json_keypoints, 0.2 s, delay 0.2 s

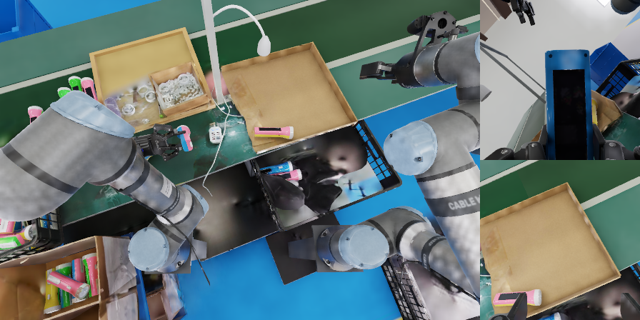R 418 -323 429, 53 8 -84, -7 -99 -14, 88. L 370 241 175, 21 -98 -1, -66 -13 -74, 42. Camera -7 39 954, 35 1 -94, -1 -100 -1
{"right": {"points": [353.8, -332.7, 529.7, 421.6, -269.8, 436.3, 413.6, -375.9, 420.8]}, "left": {"points": [345.5, 358.0, 175.8, 349.9, 236.5, 152.0, 390.5, 244.7, 198.0]}}

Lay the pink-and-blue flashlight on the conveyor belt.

{"right": {"points": [426.2, -216.2, 473.1, 504.0, -132.7, 407.6, 486.4, -225.7, 356.5]}, "left": {"points": [345.5, 358.1, 176.0, 363.2, 239.3, 167.2, 377.2, 242.1, 183.0]}}
